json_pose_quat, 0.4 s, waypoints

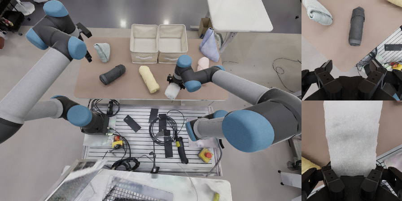R 267 -168 100, -1 -1 -100, -47 -88 1, 67. L 335 399 319, -1 0 -100, -68 -74 1, 85. Camera -187 5 1000, 35 0 -94, 3 -100 1
{"right": {"position": [0.267, -0.168, 0.100], "rotation": [0.004, 0.970, -0.242, -0.005], "gripper": 0.067}, "left": {"position": [0.335, 0.399, 0.319], "rotation": [0.001, 0.932, -0.362, -0.006], "gripper": 0.085}}

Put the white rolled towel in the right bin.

{"right": {"position": [0.269, -0.168, 0.135], "rotation": [0.003, 0.970, -0.242, -0.002], "gripper": 0.028}, "left": {"position": [0.335, 0.399, 0.318]}}
